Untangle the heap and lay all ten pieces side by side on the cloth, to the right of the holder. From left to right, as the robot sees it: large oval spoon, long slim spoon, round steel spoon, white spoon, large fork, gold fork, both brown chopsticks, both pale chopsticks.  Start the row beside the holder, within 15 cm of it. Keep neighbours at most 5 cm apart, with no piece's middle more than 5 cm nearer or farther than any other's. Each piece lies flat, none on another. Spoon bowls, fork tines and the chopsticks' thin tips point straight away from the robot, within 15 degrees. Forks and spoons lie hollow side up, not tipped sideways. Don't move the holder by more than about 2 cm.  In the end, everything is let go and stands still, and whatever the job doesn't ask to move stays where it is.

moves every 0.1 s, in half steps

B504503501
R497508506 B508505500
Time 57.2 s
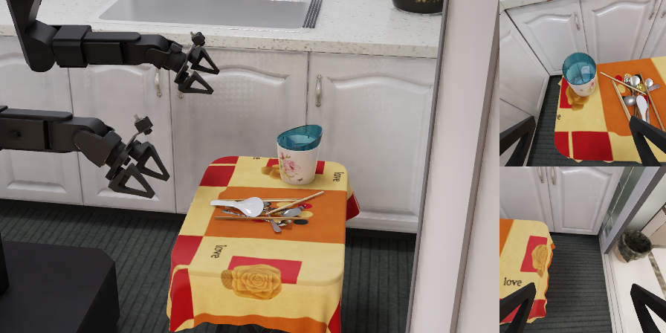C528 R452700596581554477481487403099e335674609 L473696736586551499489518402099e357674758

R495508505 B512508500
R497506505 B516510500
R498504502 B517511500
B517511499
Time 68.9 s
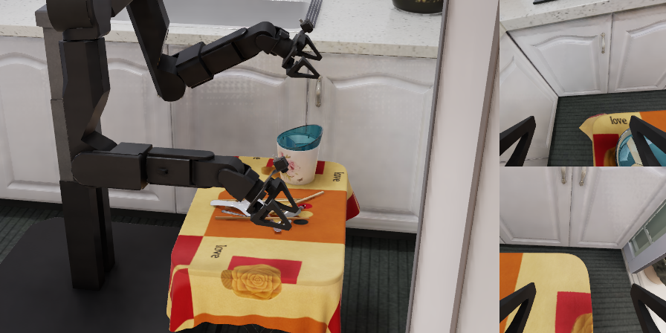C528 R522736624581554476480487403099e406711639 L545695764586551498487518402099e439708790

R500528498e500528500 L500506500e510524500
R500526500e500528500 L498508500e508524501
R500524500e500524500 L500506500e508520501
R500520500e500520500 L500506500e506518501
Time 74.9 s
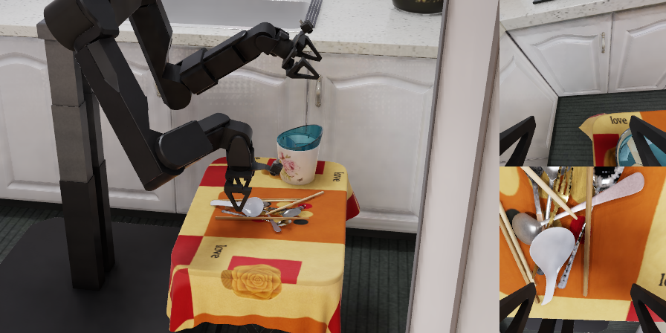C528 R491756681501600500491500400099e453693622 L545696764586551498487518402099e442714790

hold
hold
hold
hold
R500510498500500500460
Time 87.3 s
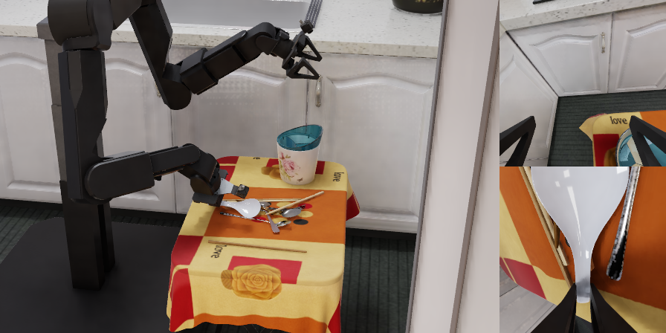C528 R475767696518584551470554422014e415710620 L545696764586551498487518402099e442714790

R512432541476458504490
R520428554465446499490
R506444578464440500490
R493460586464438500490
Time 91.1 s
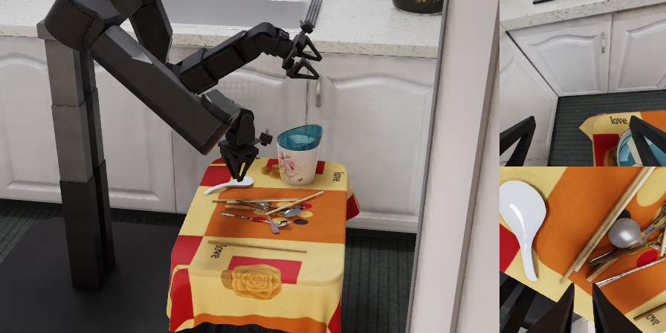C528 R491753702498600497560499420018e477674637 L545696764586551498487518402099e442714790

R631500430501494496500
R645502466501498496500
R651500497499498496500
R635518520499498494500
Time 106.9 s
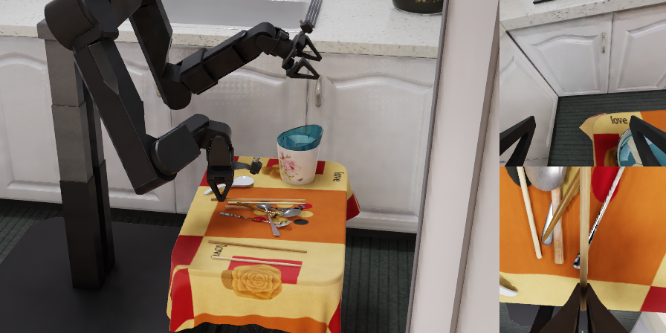C528 R478759683500600499496499400006e448697622 L545696764586551498487518402099e442714790

R490484376502510500495e452456392
R492484378502508498495
R494482376502512498495
R486498377500512500495
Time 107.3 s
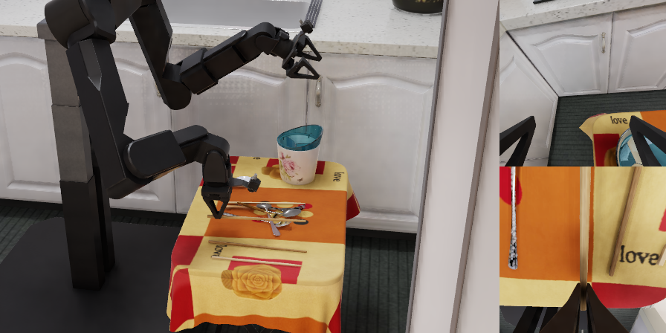C528 R477758660500600500489500401006e437690605 L545696764586551498487518402099e442714790

R489508384500510498495
R492534422500510500495
R493556451498508500495
R492556477498504502495
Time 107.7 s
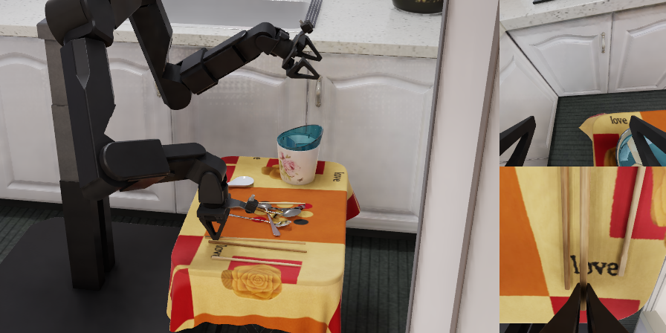C528 R476763647503600500485500401006e428687598 L545696764586551498487518402099e442714790

R491544495
R501520508
R500506510
R499500506
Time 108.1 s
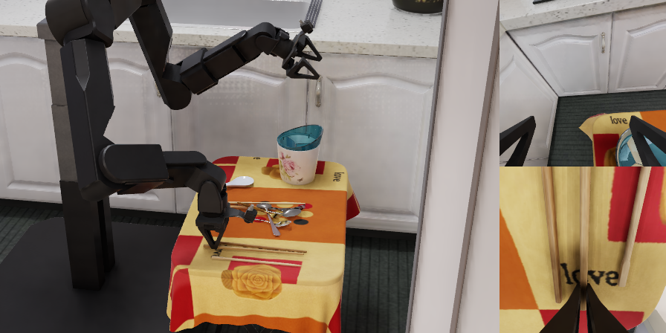C528 R475769645501600499484499401006e427689599 L545696764586551498487518402099e442714790

R499500506
R499500506
R499500506
R499500506
R499500506
R501500506
R501500504
R501500504
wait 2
R500502502500500500514
R500502502500500500512
R500502502500500500510
hold
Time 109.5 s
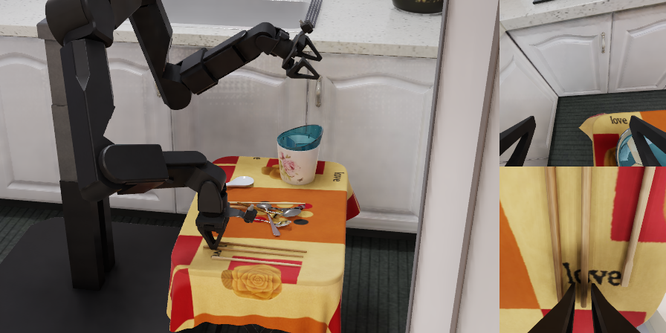C528 R475769646501600499484500401016e427689599 L545696764586551498487518402099e442714790

hold
hold
R502492500
R502484500
R506460501
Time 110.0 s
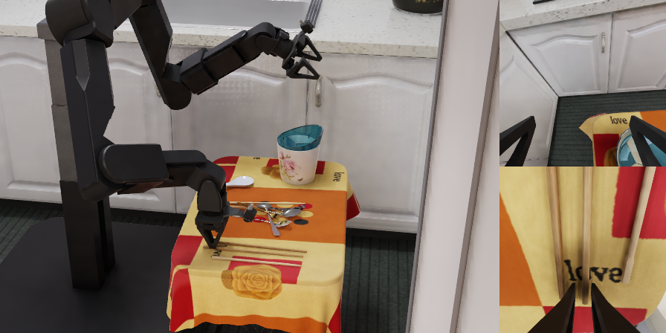C528 R474768647499600500483500401016e428689599 L545696764586551498487518402099e442714790

R506442499
R532430524499494496508
R554426538495492495508
R576450575497490492505
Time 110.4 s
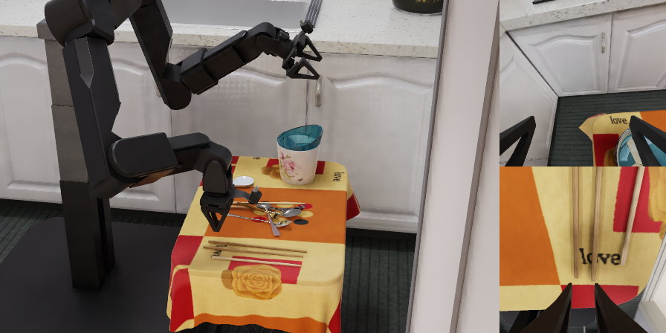C528 R479756651499600499484498401023e435686601 L545696764586551498487518402099e442714790

R582474615503486493500
R579492621502486498500
R584498596496492499500
R588498584493496497500e601486590
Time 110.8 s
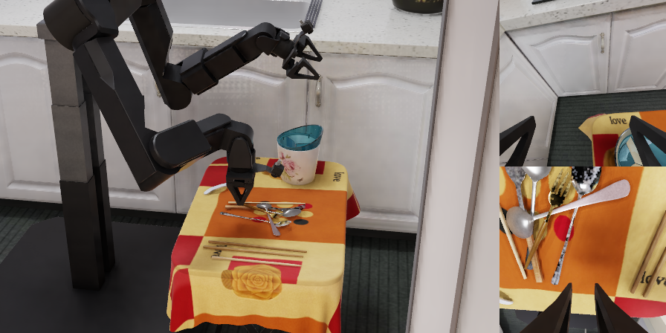C528 R493753676499600503493503400023e453689618 L545696763586551498487518402099e442714790

R589498590493494497500e598478596
R587498590493492497500
R585500590496494499500
R565522569
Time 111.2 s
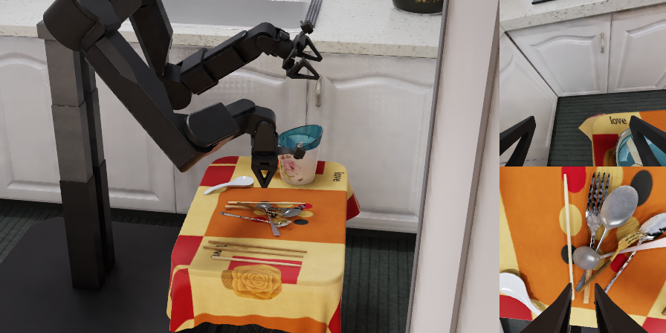C528 R507753697500600503499503400023e468687636 L545696763586551498487518402099e442714790

R558538548494500499500
R534550511494502501500e518500548
R517552489494504501500e506504523
R510532474492504499500
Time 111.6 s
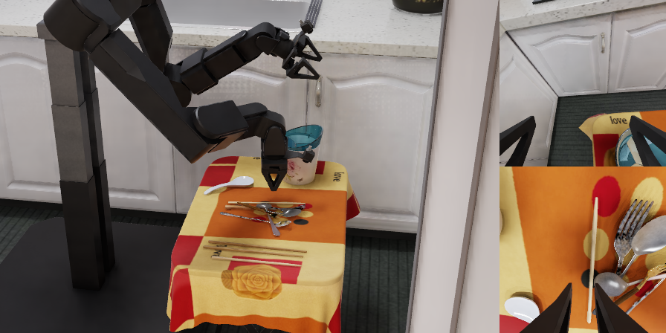C528 R513760703500600502500502400023e471687647 L545696764586551498487518402099e442714790

R507516481494504501500
R507504493
R505502495
R505502493
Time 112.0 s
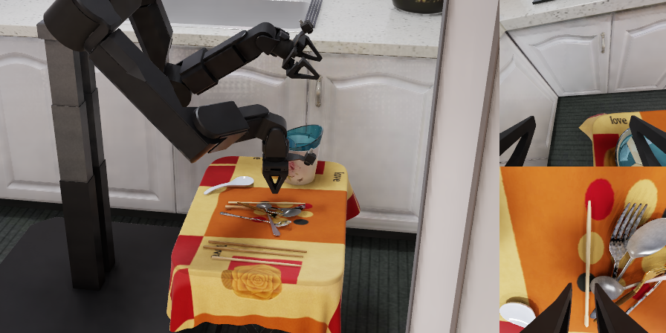C528 R513761702500600501499501400023e471687647 L545696764586551498487518402099e442714790

R505502493
R503504493
R501504496
R502502498
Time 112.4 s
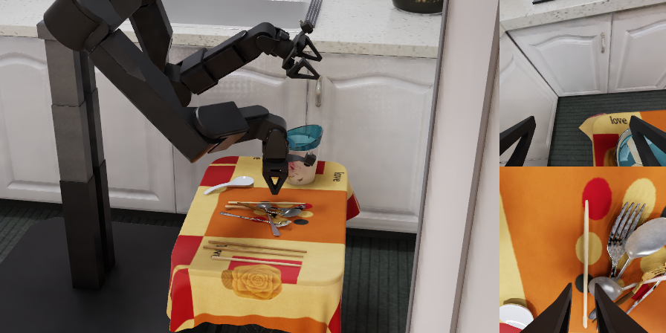C528 R513761702500600500499500400023e471687647 L545696764586551498487518402099e442714790

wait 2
R500520500
R498538502
R496542501
R490542502
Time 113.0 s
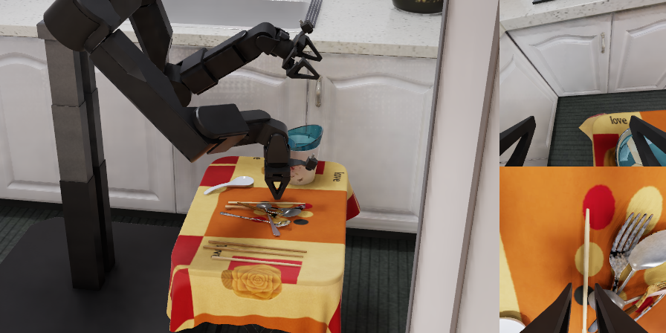C528 R514766702502600499500499400023e471688649 L545696764586551498487518402099e442714790

R490526500
R496510499
R496504503
R496504503
R496512503
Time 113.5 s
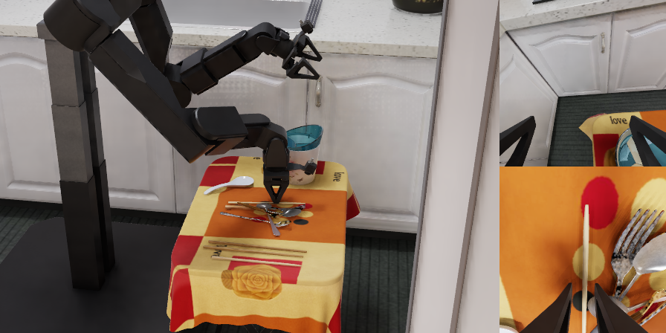C528 R514768701501600499500499400023e470689650 L545696764586551498487518402099e442714790

R496522503
R494520501
R494512501
R496506503502500500476
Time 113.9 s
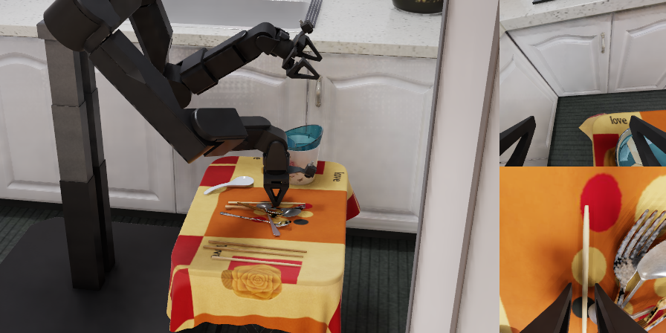C528 R514770701501600499500499400017e470690651 L545696764586551498487518402099e442714790

R496506503502500500476
R496506501502500502489
R494506501
R496506499
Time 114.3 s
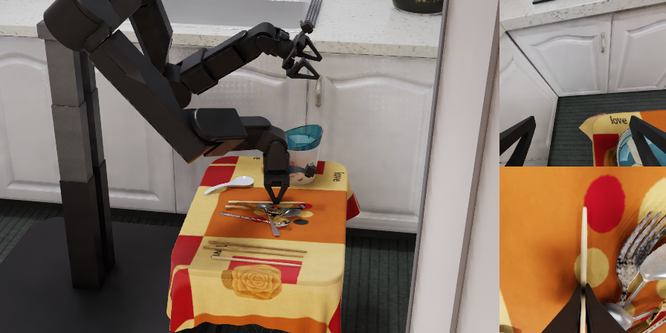C528 R514770702502600500500500400004e470690651 L545696764586551498487518402099e442714790

R496506499
R496496499
R498488500
R502464498
R508440497500500498497
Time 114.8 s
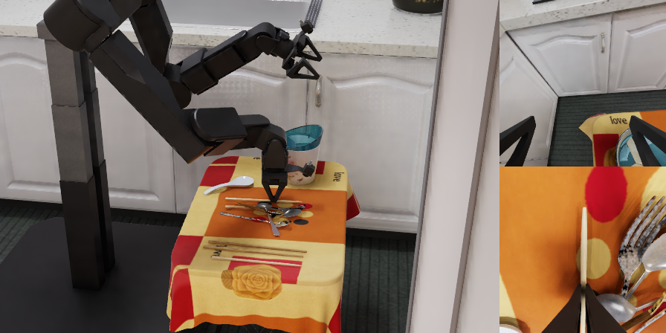C528 R512768703498600500498500400004e469690649 L545696764586551498487518402099e442714790

R507436452501500496497
R511440401499502492497
R505462358497508492497
R497474355499508494497
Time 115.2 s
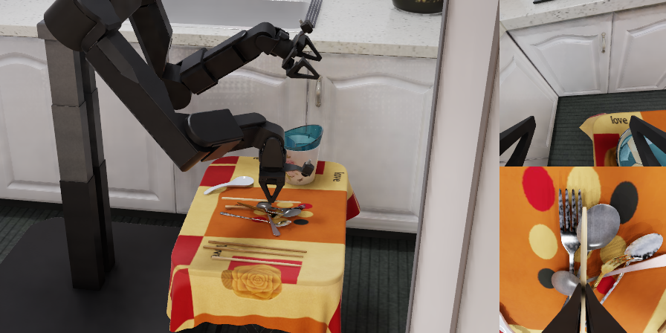C528 R511761685499600499494499400004e467686633 L545696764586551498487518402099e442714790

R492478366501506496497
R488478368501506496497
R484482367500506498497
R480486364500506498497
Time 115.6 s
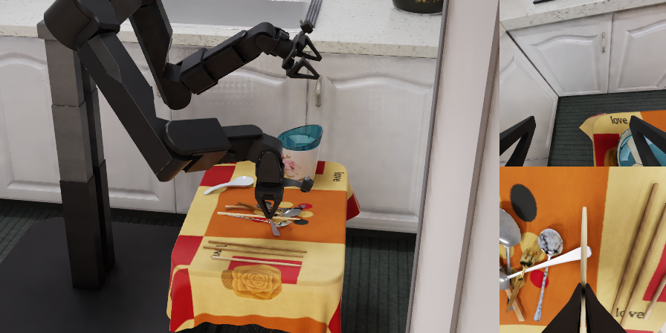C528 R508758659500600500490500401004e458682614 L545696764586551498487518402099e442714790

R482494365500508498497
R482500367500508498497
R490530404498508498497
R494558436498508498497
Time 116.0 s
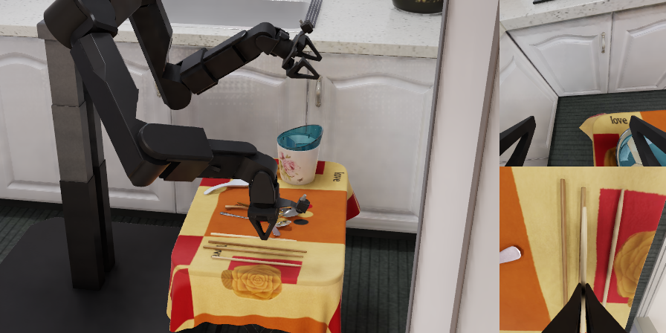C528 R505761638502600500486500401004e448678602 L545696764586551498487518402099e442714790

R493562469498506500497
R498548488
R509520507
R511504508
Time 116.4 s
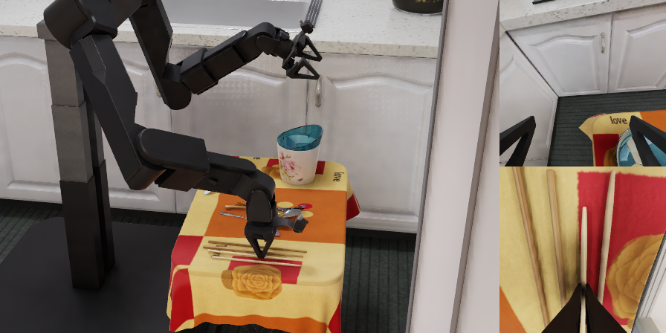C528 R504769635500600499484499401004e447682604 L545696764586551498487518402099e442714790

R509498503
R507496503
R507496503
R507498503
R507498503
R507498503
R507498503
R505498503
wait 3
R502500500500500500514
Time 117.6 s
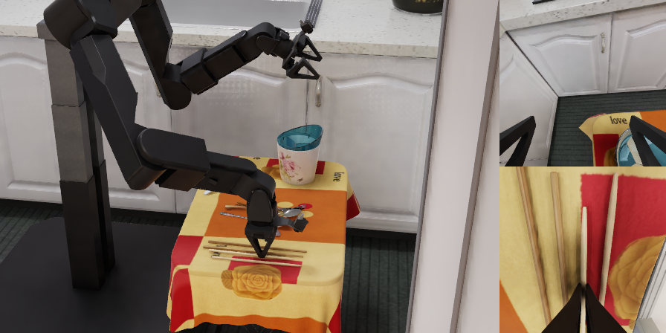C528 R504769636501600499484499401004e447682604 L545696764586551498487518402099e442714790

R502500500500500500512
R500502500500500500509
hold
hold
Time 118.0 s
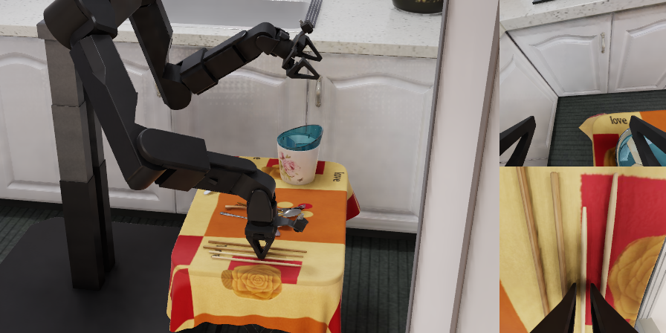C528 R504769636501600499484499401014e447682604 L545696764586551498487518402099e442714790

hold
R500494500
R500486500
R500466498
R502448498500502500500
R506424513499510496506
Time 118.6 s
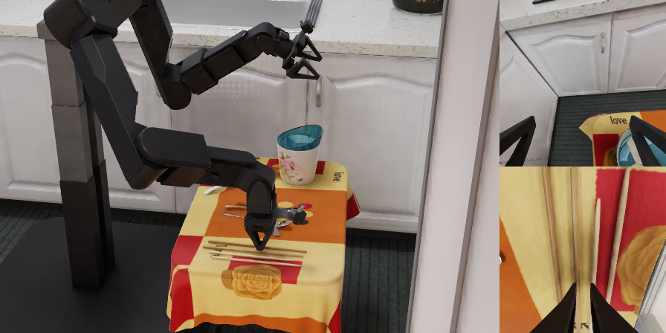C528 R503763639499600500481500402015e448681604 L545696764586551498487518402099e442714790

R501412522497518496506
R491434572501518496500
R486460607501518494500
R476484637504516497500
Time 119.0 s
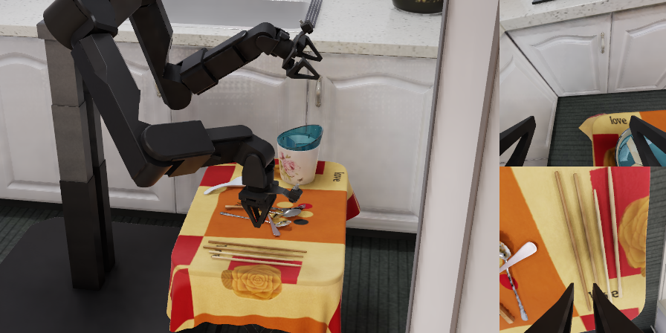C528 R502752649501600497461497408019e450681607 L545696763586551498487518402099e442714790

R473490656508514499500
R466498643506516501500
R462504631502518502500
R465502629502516500500
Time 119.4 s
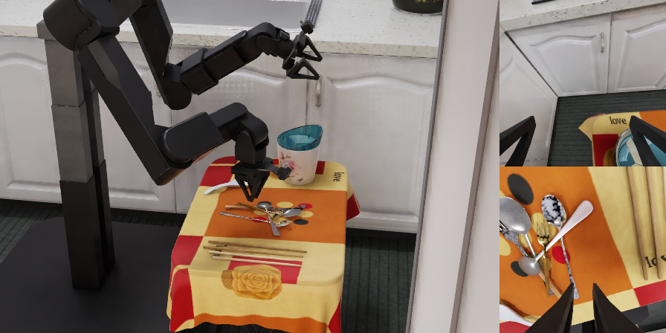C528 R499749675504600498448500414019e456691624 L545696763586551498487518403099e442714790

R466538631502516500500
R455552588506516511500e454570596
R464536528500508514500 Le480490499
R502490471494504501500 Le482484499
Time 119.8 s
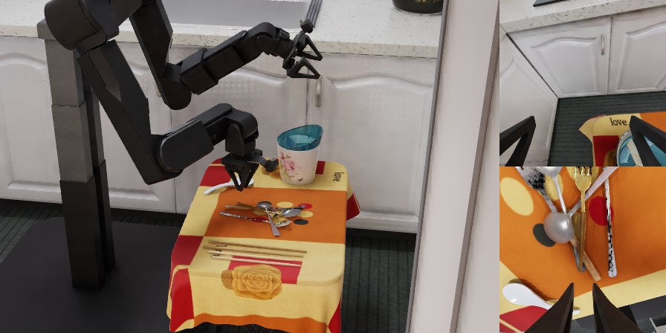C528 R491755694499600503445502417019e450705642 L545695763587550497487518402099e442714790

R515470465493504497500e503464481 Le482478499
R492496501497510505500e491484518 L496504503e488478500
R484518529496512503500e477506550 L498496502e496480499
R490532526496510503500 L500494500
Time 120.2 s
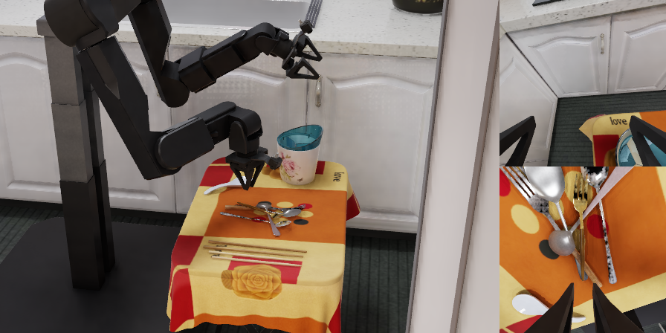C528 R495753694504600500440502420019e449704644 L545696764586550497486518403099e441713790

R477548524501502508500
R489536492499502504500
R490520485499506504500
R493508493e503490495
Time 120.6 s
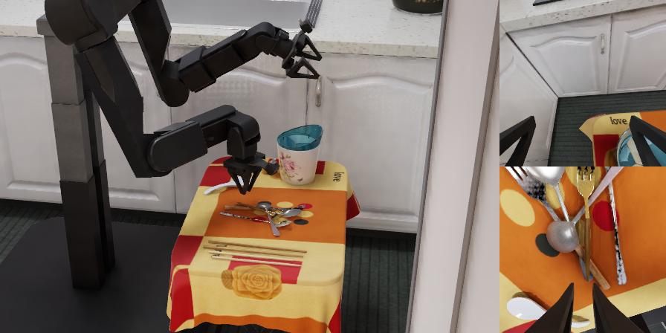C528 R493758696502600501438502421019e444708650 L545696764586550497487518403099e441712790

R493506495e505490495
R499500490
R500500490
R497502496
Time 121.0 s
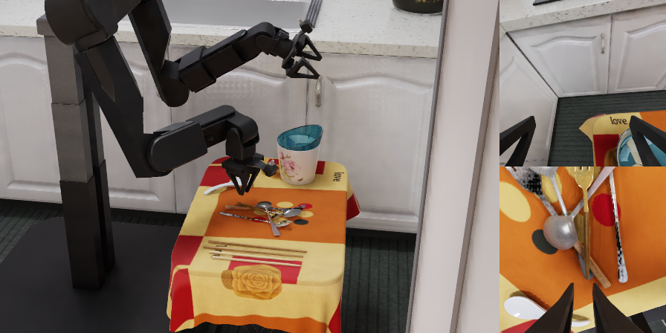C528 R492759696501600501438501421019e444708650 L545696764586550497487518402099e441712790

R497502494
R499500494
R499500494
R501500492
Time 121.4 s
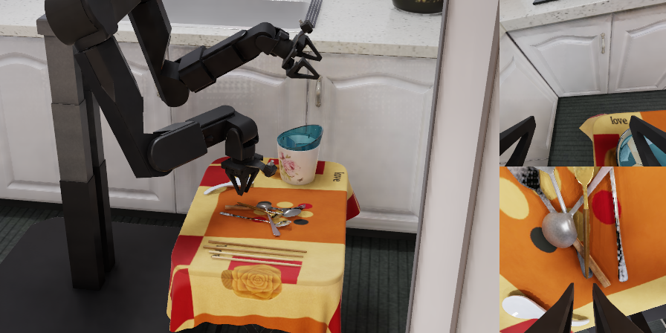C528 R492759696501600501439501421019e445708650 L545696764586551498487518402099e441712790

R501498494
R503498495
hold
hold
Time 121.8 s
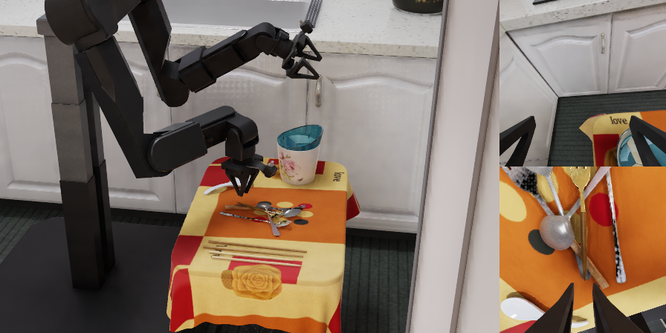C528 R492759696501600500439501421019e445707649 L545696764586551498487518402099e441712790

hold
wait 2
R500514500500496500500
R498532498500490500500
R490540500501496504500
